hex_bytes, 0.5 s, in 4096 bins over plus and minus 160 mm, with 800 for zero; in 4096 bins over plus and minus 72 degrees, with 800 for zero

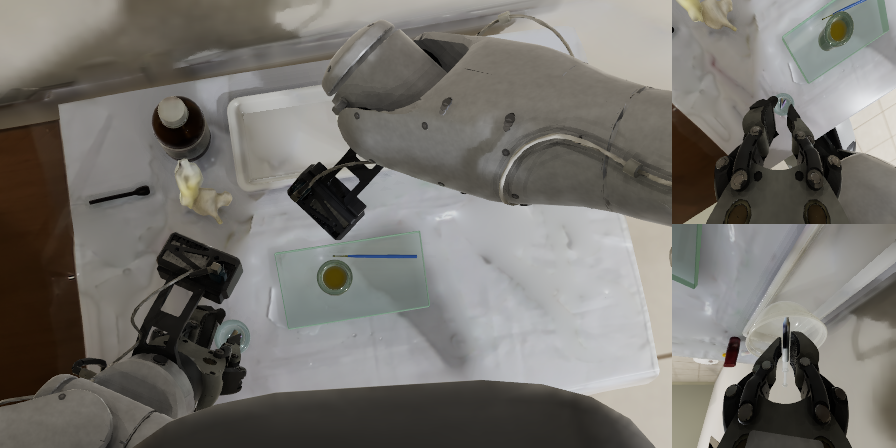R 51 930 308, 2 97 24, -74 -15 66, 11. L -110 940 85, 26 88 39, 92 -10 -39, 11. Camera 997, 0 98 21, 100 0 0

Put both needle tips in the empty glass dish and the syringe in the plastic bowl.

81E7E58E48017FB7FCFFF95E77C53E8396EE7FB907
